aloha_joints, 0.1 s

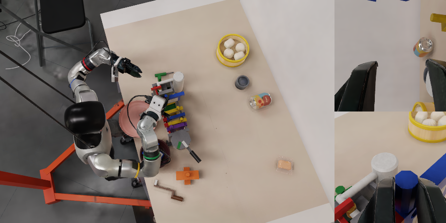R joints -85 -30 22 -13 111 61 -51, 319 70 294, 64 70 -31, 74 -67 -1, 12. L joints 18 57 46 -12 -15 -49 -46, 232 217 245, 74 -67 -9, -18 -7 -98, 31. Camera 224 -340 1413, 7 29 -95, 97 -24 0
[0.323, 1.003, 0.810, -0.216, -0.260, -0.848, -0.809, 0.37, -1.477, -0.527, 0.391, -0.232, 1.930, 1.059, -0.887, 0.14]

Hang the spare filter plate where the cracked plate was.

[0.323, 1.003, 0.810, -0.216, -0.260, -0.848, -0.809, 0.37, -1.494, -0.465, 0.344, -0.186, 1.959, 1.162, -0.927, 0.00]
